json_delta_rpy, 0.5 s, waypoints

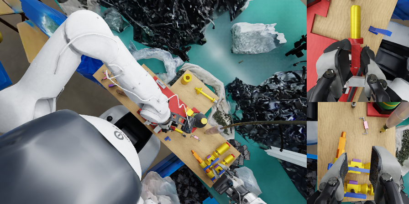R 270 -397 236, 10 70 -71, 99 2 16, 29. L 262 -136 179, -2 -51 -86, -92 -33 21, 11. Camera 241 -31 985, 6 6 -100, 69 -73 0

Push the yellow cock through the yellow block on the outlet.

{"right": {"position": {"x": 31.0, "y": 96.8, "z": -40.3}, "rotation": {"roll": 18.0, "pitch": -21.9, "yaw": 9.7}, "grip": 0.23}, "left": {"position": {"x": 9.9, "y": 18.9, "z": 69.9}, "rotation": {"roll": -23.0, "pitch": 17.0, "yaw": 13.4}, "grip": 0.00}}
